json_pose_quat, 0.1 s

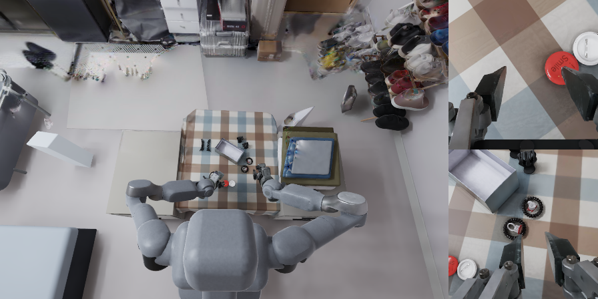R 428 -207 182, 55 15 -82, 26 -97 0, 25. L 386 18 57, 38 -26 -89, -58 -82 -1, 55. Camera 63 1 1528, 34 0 -94, 3 -100 1
{"right": {"position": [0.428, -0.207, 0.182], "rotation": [0.040, -0.946, -0.122, -0.296], "gripper": 0.025}, "left": {"position": [0.386, 0.018, 0.057], "rotation": [0.068, 0.926, -0.295, 0.224], "gripper": 0.055}}

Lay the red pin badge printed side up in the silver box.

{"right": {"gripper": 0.024}, "left": {"position": [0.369, 0.006, 0.056], "rotation": [0.076, 0.919, -0.315, 0.223], "gripper": 0.056}}
